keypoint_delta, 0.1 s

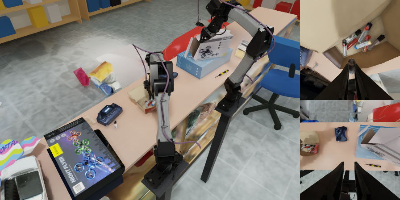R 315 553 1166, -35 88 31, 68 2 74, 23. L 9 774 900, -11 98 -14, 98 13 15, 13. Camera 857, 0 66 75, 100 0 0

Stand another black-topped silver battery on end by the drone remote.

R500500500503500503497500496 L503484497487499506512503510
